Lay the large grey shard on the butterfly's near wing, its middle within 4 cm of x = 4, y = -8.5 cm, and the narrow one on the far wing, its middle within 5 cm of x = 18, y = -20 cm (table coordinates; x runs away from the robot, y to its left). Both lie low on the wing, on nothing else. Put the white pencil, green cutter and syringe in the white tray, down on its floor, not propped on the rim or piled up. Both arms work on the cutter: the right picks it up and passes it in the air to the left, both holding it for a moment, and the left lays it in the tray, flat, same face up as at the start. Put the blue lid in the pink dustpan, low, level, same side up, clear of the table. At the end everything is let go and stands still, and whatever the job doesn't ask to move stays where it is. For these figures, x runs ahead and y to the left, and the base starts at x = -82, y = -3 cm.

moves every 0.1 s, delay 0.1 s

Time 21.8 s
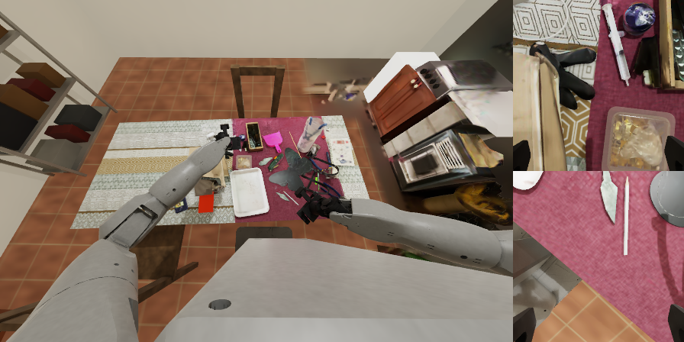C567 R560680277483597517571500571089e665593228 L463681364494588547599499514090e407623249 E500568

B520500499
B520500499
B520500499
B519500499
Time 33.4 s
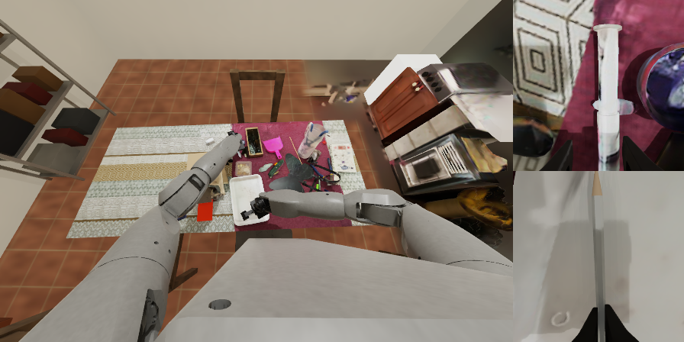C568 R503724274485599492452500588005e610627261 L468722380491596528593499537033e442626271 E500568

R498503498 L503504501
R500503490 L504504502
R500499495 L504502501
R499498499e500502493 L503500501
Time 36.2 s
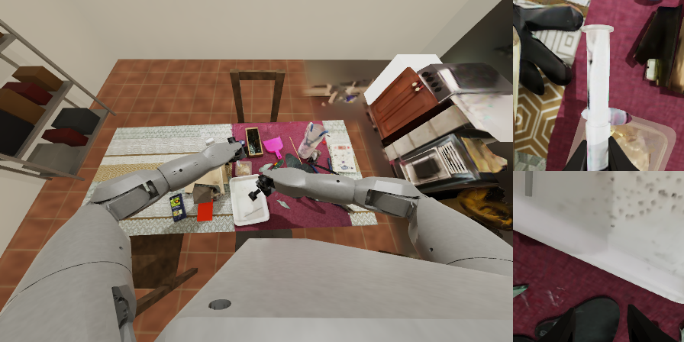C568 R516707304501600502436499577036e614620269 L473702351492596528595500530014e406609266 E500568

R510493530504497497500e499495505 L499497478
R509493527503497497507e498497503 L499498477500501501500
R512499523503496496507 L502496473501502500500
R516501525503494494500 L505492469
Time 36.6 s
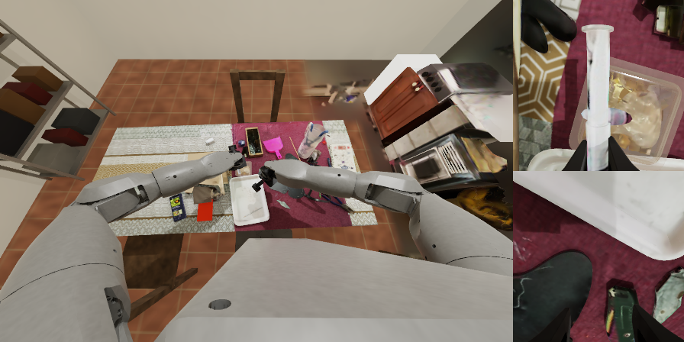C568 R521705317505599509432497573043e614617273 L475702339492596528596500528014e400606264 E500568

R509497522502496497500 L501496480
R507492528503497497507 L500499476499502500500
R510493531504495496507 L502497472
R512494534505494496505e496495506 L504496465501502500500
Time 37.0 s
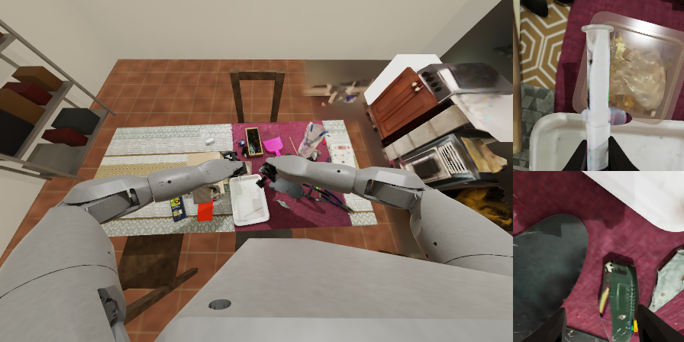C568 R526706325511599512427499569049e614615275 L476702328493596528597499526014e396602262 E500568

R509495523503497497500e498499501 L502497478
R504498508 L503495480500502500500
R500502496 L503494476
R498501496 L504494467501503500500
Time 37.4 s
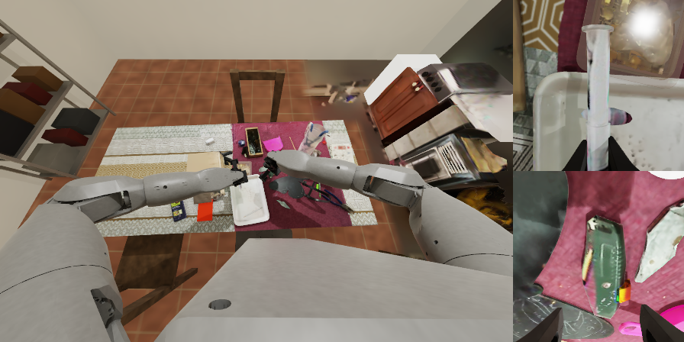C568 R530704334514598517425499566051e613614277 L477702318494596528597500523014e394599262 E500568

R498499498 L504495480
R498498499 L503499480
R499498499 L503504474500501500500
R499498499 L505504470500503500500
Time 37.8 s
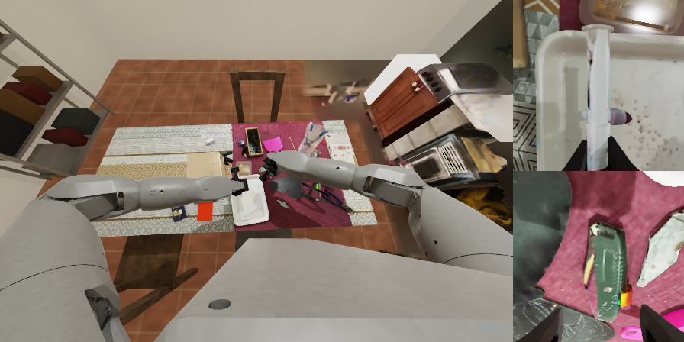C568 R529705333514598517425499566051e613614277 L479702306494596529598500521014e392597263 E500568

L505503478
L502509490
L501514498
Re500502496 L500516499e502519479
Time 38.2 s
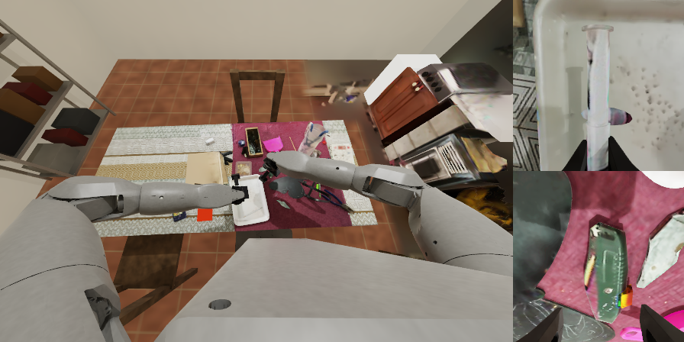C568 R529705333514598516425500566051e613614277 L479706299494596528598500519014e392598261 E500568

Re500502496 L503513497e502522474
L502514493e501521473
L498516487
R500498501 L497514488
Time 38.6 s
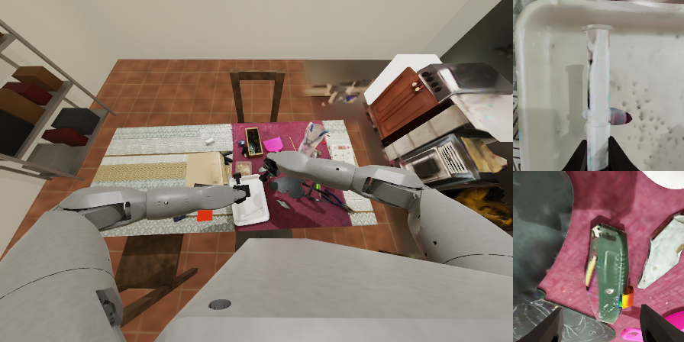C568 R530705333514598516425500566051e613615276 L481709301496595531598498519014e393604256 E500568

R500498501 L499509493e501510485
L501505500e502511484
L501507497
R500498501 L499509489
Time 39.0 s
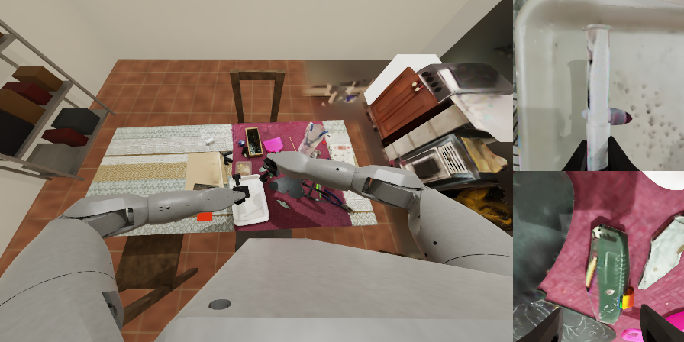C568 R530705333514598516425500566051e613615276 L480712302495595531598499519014e393608251 E500568

R500498501 L501504493
R500498501 L502499499
L502498500
L502498500
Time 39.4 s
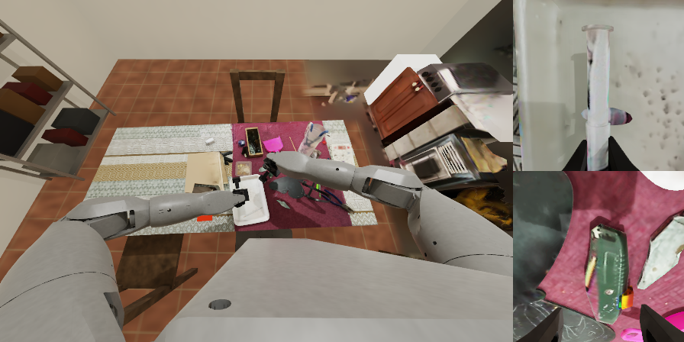C568 R529705333514598516425500566051e613615276 L479715297494596529598500519014e393609250 E500568

L502498500
L501498500
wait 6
R499513503500502500500 L499506500500500499490
R498527507500504500500 L497513500500501499490
R497524503 L496511500
R498521499499501500505 L496512498e502508488
R499521501499501500505 L498514498500502500490e503510486
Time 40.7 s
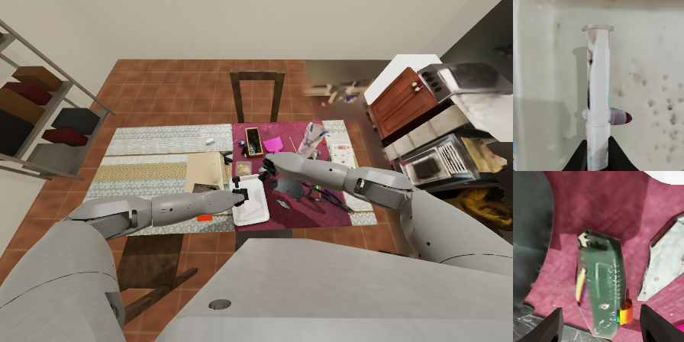C568 R529713335514598516427499568052e608618275 L478719299495596529598499519013e394610249 E500568

R502522503 L499515493
R503521501 L498513490
R502515499 L500505496
R501511499
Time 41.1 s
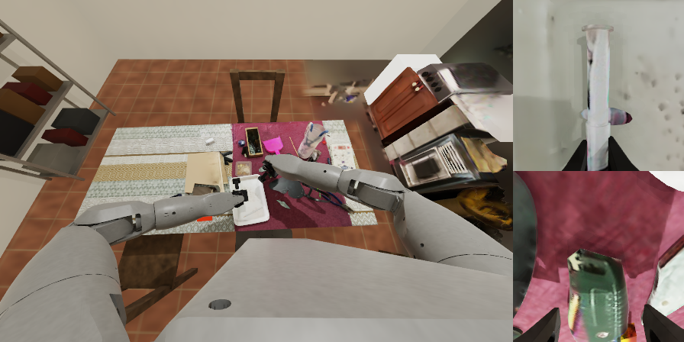C568 R529721337515598516428500569055e604621274 L478723298496596529599499517013e395613246 E500568

R502507499
R500506499 Le500501494
R501504498 Le500501494
R501502498 L499500497
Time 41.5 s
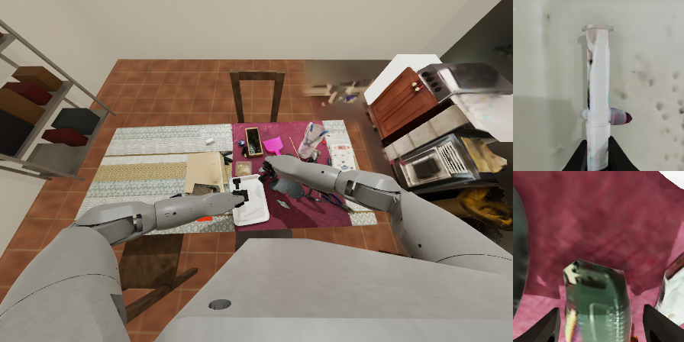C568 R530724337515598516428500569055e602622274 L478723299496596529599499517013e396613246 E500568

R500500498500500501460 L499499499500500500516
R500500498500500501460 L499498501500500500516
R501500498500500500460 L499498501500500500513
R501499499500500500478
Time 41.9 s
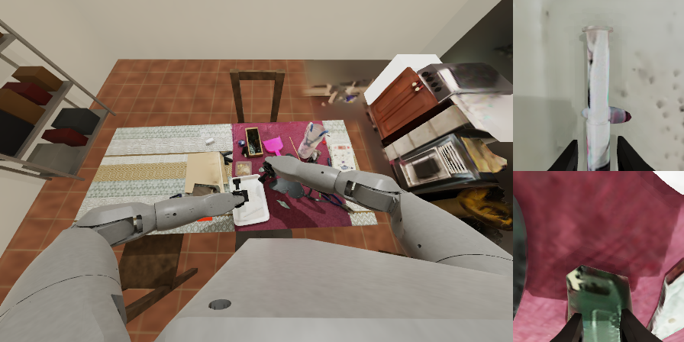C568 R529724337514598516428499569023e602622273 L478723298497596529599499517027e396614245 E500568

R501499499500500500478
R501499499500500500478
L500498501
R499475500 L499475503
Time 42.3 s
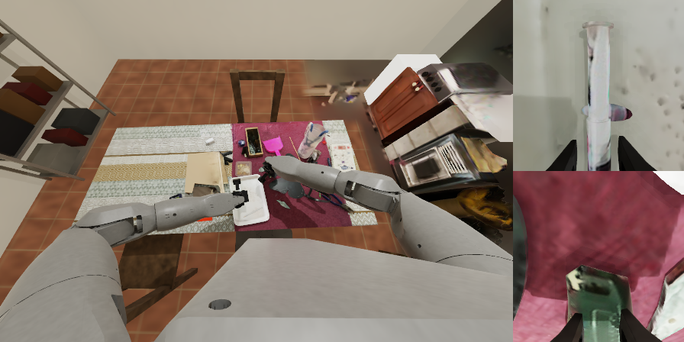C568 R529724337514598516428499569023e603621274 L478724298497596529599499517028e395613245 E500568

R499450500 L499451504
R497452505502494500490 L499452511501507499500
R497464516505489501490 L495464522503514498500
R498480513506484500490 L492477525503517499500
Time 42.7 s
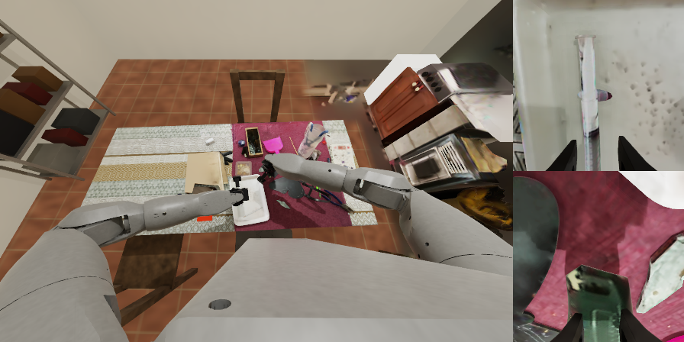C568 R527713333513598514425500566023e608618275 L480711298499596528599498512028e391609245 E500568

R499489505505481500490 L492481524502518499500
R499492502504481500490 L494483524501519499506
R499490506505481500490e511496496 L495481526502519499506e492485503
R498487510506481500490e511497495 L494480528503518499506e492487501
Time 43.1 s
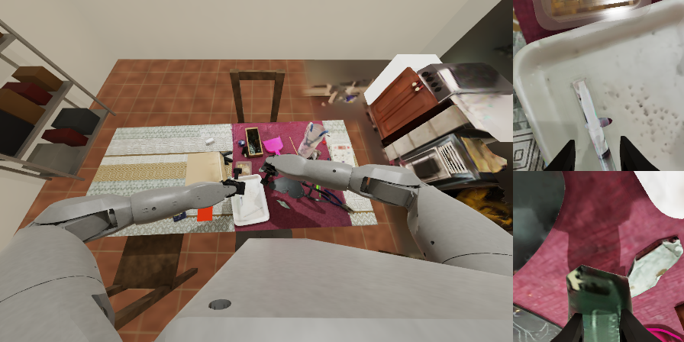C568 R526709335507597524409496542023e612614277 L478704308510595529598495482031e387601249 E500568

R497489507506482501490 L492484524502518499500
R498494501504481500490 L492487520500518499500
R498493504504481500490 L492483525501518499500
R497489509505481500490e510496496 L492480530503518499500
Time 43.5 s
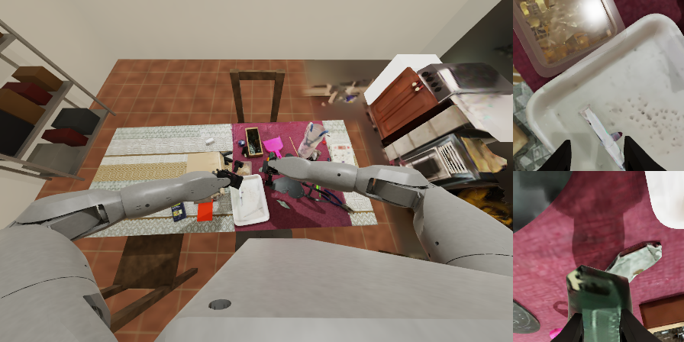C568 R524708335498595531401494515023e616613276 L477699316521594526589493455035e384596251 E500568

R496486512506481501490e510498494 L492480530503518499500e497486508
R496490506505482501490 L493481528502518499506e498488508
R498496498504481500490 L493485524501518499506
R498493503505481500490 L493484524502518499505
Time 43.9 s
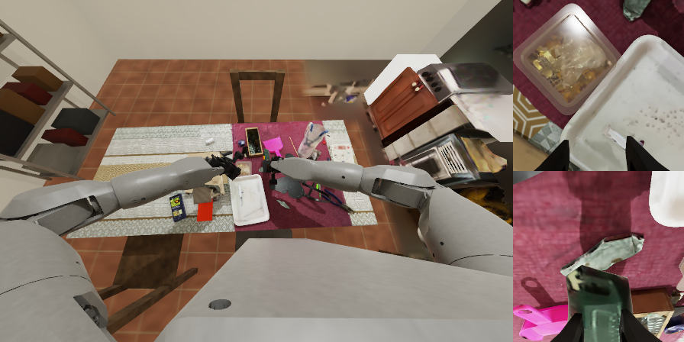C568 R521704338489593535401492491023e619612276 L476692325530593523575492435038e383592254 E500568

R497488509506481500490e508497496 L493481529503518499500
R497485514507482500490e508499494 L495479530503518499500
R497491506505482501490 L496479531503518499500e504491513
R498498496503481500490 L498480530503519498505e506496512
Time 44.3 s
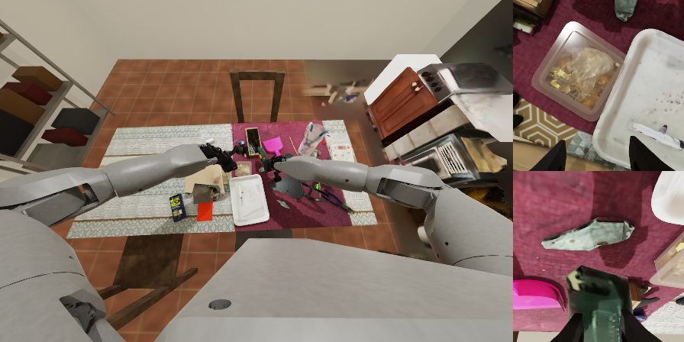C568 R519701341478590539407493463023e622611275 L473688333535592515555492417042e383585260 E500568

R498493503504481500490e506495499 L500484525502519498505
R496486512506482500490e505496499 L502489519501519498505
R496487511506483500490 L505486522502519498500
R497494502505481500490 L510484524503519498500e514503515
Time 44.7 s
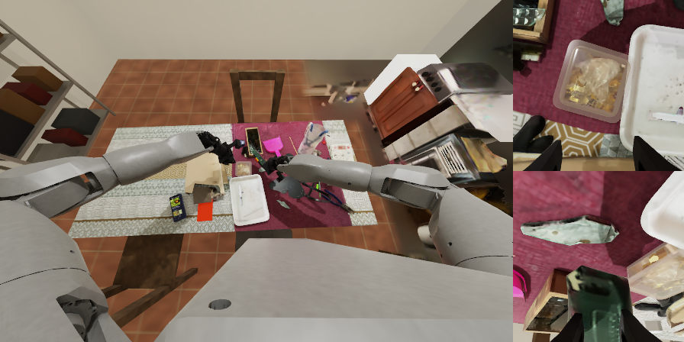C568 R516701338466588534424495436023e624609275 L471683342541591504526492404048e386583266 E500568

R498492505505481500490e504493502 L512484522503519498500e515508514
R501490512504490500490e503502495 L516493513502519497505
R503492511 L516501503499519498505
R502499501 L518498507501519499505
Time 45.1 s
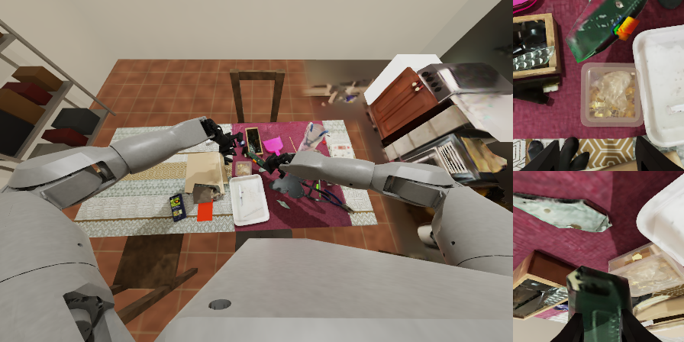C568 R515699339459586531438499421023e625607276 L475678349544590496499495400051e392584272 E500568

R502501497 L521491513502520498500e521507517
R501498500e500506492 L524489514503520497500e524509517
R501496503e500507492 L526495509502519497500
R500498501 L523503499500519499505
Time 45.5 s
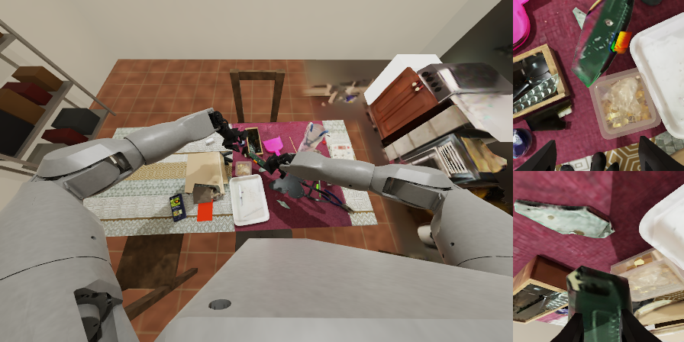C568 R516700339460587530438499421023e625609274 L481674355544589489475500403055e398586278 E500568

R501500497 L520500503500516499505
R500496502 L518495506501512499500e519506511
R499495504 L511494507502507499500e511506504
R500497502 L509496503501506498500
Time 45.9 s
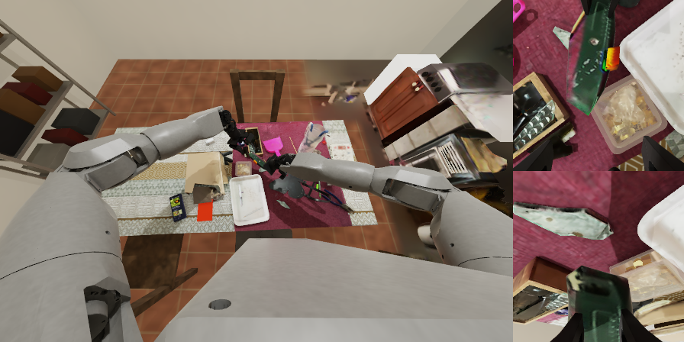C568 R516700339460586530438499421023e625610273 L488676355540589479454500411059e407588284 E500568

L507502497499507499500
L507502498499507500500
L511499501500507500500
L512498501500507499500
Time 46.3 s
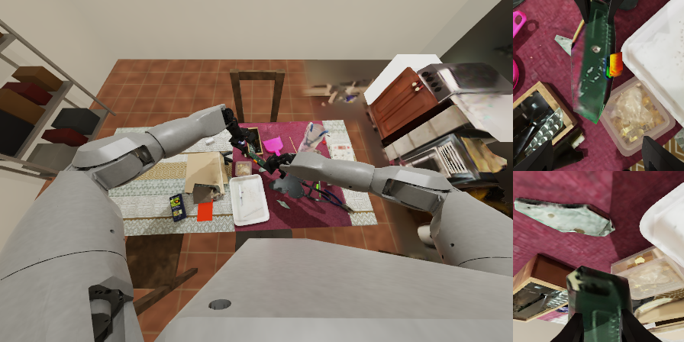C568 R516700339460586531438499421023e625610273 L491676355540588475447500416059e410590286 E500568

R500498501e500502496 L509496502501507499500
R500498501e500502496 L505496502501504500500
L502497501
R500500498 L501498500
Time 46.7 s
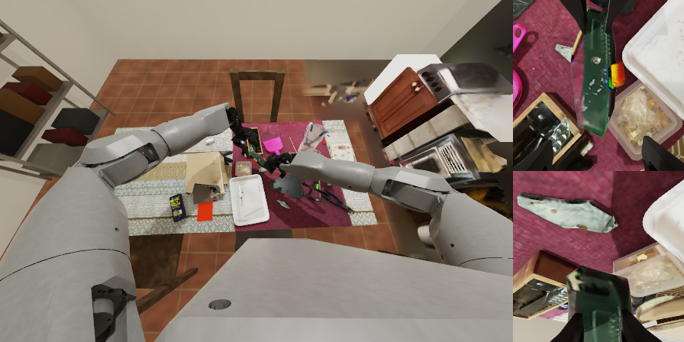C568 R516699339460586531438499422023e625611272 L493676355539588473441502419059e413590287 E500568

hold
R500497502 L500498500
R500497501 L500498500
L501498500
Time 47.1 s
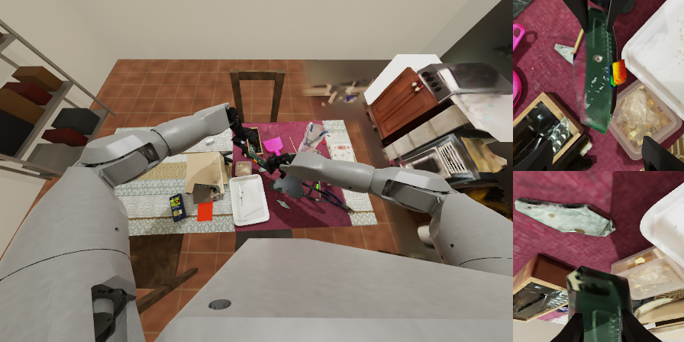C568 R516700339460586531438499421023e625611272 L493676355538588473441501419059e413590288 E500568

L501498500
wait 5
L504508497
L509519493
L513525491499500499500
L513526488
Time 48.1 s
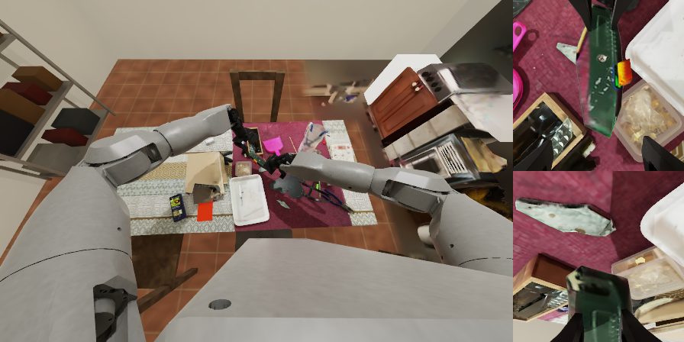C568 R516700339460586531438499421023e625611272 L495679355538589474441502419059e414591288 E500568

L508517491
L506512495e506512495
L505511497e506512495
L506512496
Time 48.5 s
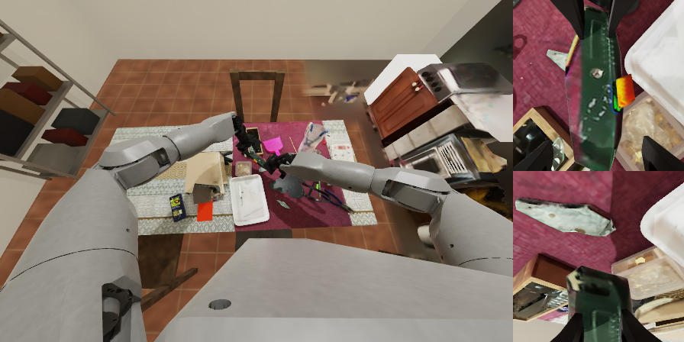C568 R516700339460586531438499421023e625611272 L498686353538588473441501420059e418596287 E500568

L504509493
L504507495
L503506498
L503507498
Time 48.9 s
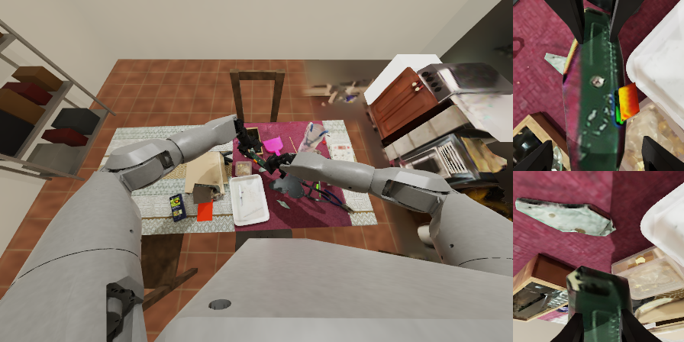C568 R516700339460586531438499421023e625611272 L499690351538588472441501420059e419598286 E500568

L504507497
L504508496
L503506497
L502503497500500500460
